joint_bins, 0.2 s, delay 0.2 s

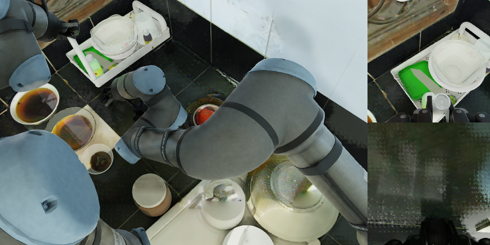R joints -36 -147 -79 1 96 -186, 608 356 18, 34 64 -69, -88 47 0, 30. L joints -62 -92 -111 -36 73 14, 625 392 277, 57 -3 -82, 11 -99 11, 19. Camera 11 -6 887, 49 10 -87, 5 -100 -9

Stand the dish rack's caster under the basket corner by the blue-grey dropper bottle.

128 128 128 128 128 128 14 128 128 128 128 128 128 0
